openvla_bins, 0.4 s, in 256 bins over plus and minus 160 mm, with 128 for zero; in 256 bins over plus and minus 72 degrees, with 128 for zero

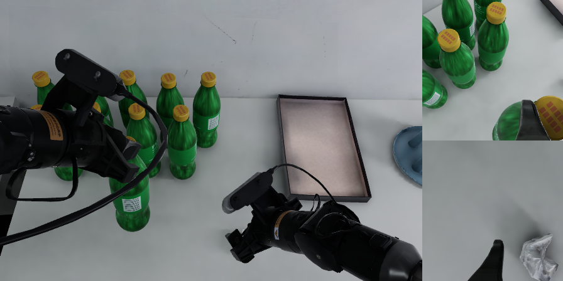R 67 153 643, -35 17 92, 76 -52 39, 75. L -117 4 470, 35 5 93, 80 50 -33, 27. Camera 721, 5 -56 -83

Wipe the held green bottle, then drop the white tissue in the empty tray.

134 138 132 123 131 126 189 128 127 126 128 128 128 0
